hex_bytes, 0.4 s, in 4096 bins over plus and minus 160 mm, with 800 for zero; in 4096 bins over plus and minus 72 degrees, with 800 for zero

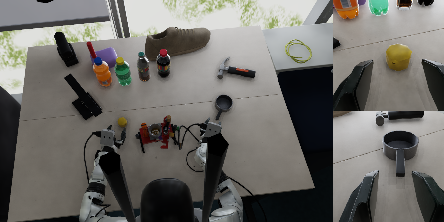R 185 1000 442, 32 27 91, 94 2 -34, 38. L -209 1007 417, 21 27 94, 98 -1 -21, 54. Camera 1047, -1 90 44, 100 1 0

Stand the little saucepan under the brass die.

7D180E8877BB80380C8E180A800804800800800521
